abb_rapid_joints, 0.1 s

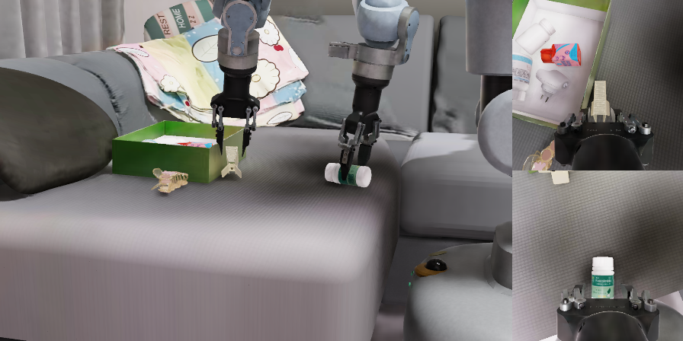R joints -160 -70 95 116 156 34 74, 291 -16 22, 17 -5 -98, -33 -95 0, 63. L joints -44 -71 106 -86 -87 27 11, 525 6 57, 17 -30 -94, -96 -27 -8, 39. Camera 105 1296 297, 27 -94 -20, -96 -28 0
T_ROB_R: MoveAbsJ [-159.7,-70.1,95.2,116.5,156.1,33.7,73.5], vmax, fine, tool0;
T_ROB_R: g_MoveTo 63.1;
T_ROB_L: MoveAbsJ [-44.3,-71.3,106.0,-85.8,-87.2,26.9,10.8], vmax, fine, tool0;
T_ROB_L: g_MoveTo 39.0;

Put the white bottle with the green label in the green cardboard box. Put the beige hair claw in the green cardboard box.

T_ROB_R: MoveAbsJ [-160.2,-70.1,95.0,115.5,156.2,32.9,73.0], vmax, fine, tool0;
T_ROB_R: g_MoveTo 23.5;
T_ROB_L: MoveAbsJ [-43.7,-71.8,106.4,-85.0,-87.2,26.3,10.8], vmax, fine, tool0;
T_ROB_L: g_MoveTo 0.0;
